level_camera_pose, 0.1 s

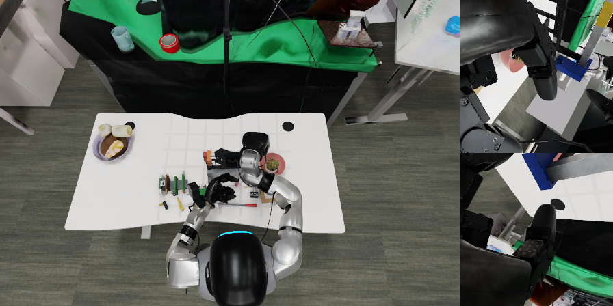R 73 825 389, 18 98 5, -3 -4 100, 54, tips -10 54 129, -3 119 127, -44 50 62. L 1 874 265, 83 -53 -15, -17 1 -99, 48, tips -16 -57 127, -17 -117 126, -52 -47 58. Camera 1077, -2 91 42, 100 2 0
R518706347518598505497496600054t500500500i500500500m500500500 L500719316583447485483501401048t500500500i500500500m500500500

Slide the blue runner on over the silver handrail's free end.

R519709347518598505497496600060 L500719316583447485483501401053
